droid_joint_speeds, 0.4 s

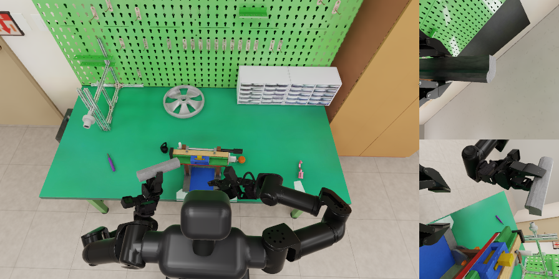R joints -61 -66 84 -136 -79 23 3, 317 2 253, 17 87 -46, 92 -30 -24, 53. L joints 4 53 -53 -110 70 -82 -28, 335 227 394, 49 -29 82, -75 -61 23, 37. Camera -151 -29 1428, 54 2 -84, 4 -100 0

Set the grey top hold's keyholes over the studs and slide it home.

[-0.27, 0.13, -0.12, -0.17, 0.34, 0.15, 0.01, 0.51, 0.34, -0.07, 0.17, -0.56, -0.18, 0.32, 0.58, 0.78]
